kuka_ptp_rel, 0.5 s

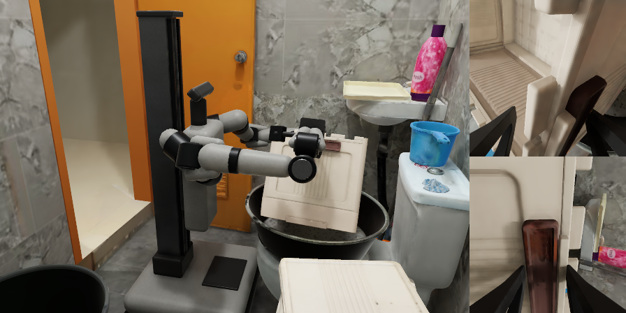R joints 27 125 48 -90 104 -88 -96, 442 -225 867, 4 92 -40, 6 40 92, 37. L joints -13 58 5 -104 24 -69 -77, 463 179 694, 10 -92 -39, -18 37 -91, 63. Torso joints 213. Base. Camera 448 -1255 1189, -21 92 -34, 98 22 0

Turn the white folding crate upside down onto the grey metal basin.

R: PTP_REL {A1 7.17, A2 -0.38, A3 7.77, A4 3.04, A5 7.83, A6 1.12, A7 -3.98}
R: GRIP(0.0)
L: PTP_REL {A1 -4.84, A2 3.72, A3 -2.86, A4 3.62, A5 11.63, A6 -2.32, A7 -2.50}
L: GRIP(50.7)
SET_torso({t1 6.6})
